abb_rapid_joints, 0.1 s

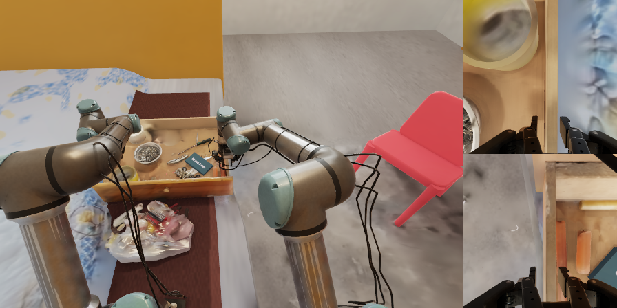R joints 113 -45 72 -116 -90 16, 638 106 438, 0 0 -100, -11 99 0, 34. L joints 107 -48 76 -118 -90 11, 656 647 440, 0 0 -100, -11 99 0, 34. Camera -52 65 1327, 65 2 -76, 4 -100 1
T_ROB_R: MoveAbsJ [112.7,-45.3,71.9,-116.2,-90.2,16.5], vmax, fine, tool0;
T_ROB_R: g_MoveTo 34.4;
T_ROB_L: MoveAbsJ [107.2,-48.2,76.4,-118.3,-90.0,11.0], vmax, fine, tool0;
T_ROB_L: g_MoveTo 33.6;

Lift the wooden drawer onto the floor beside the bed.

T_ROB_R: MoveAbsJ [112.7,-45.4,72.0,-116.3,-90.2,16.4], vmax, fine, tool0;
T_ROB_R: g_MoveTo 30.6;
T_ROB_L: MoveAbsJ [107.2,-48.2,76.4,-118.2,-90.0,11.0], vmax, fine, tool0;
T_ROB_L: g_MoveTo 30.4;
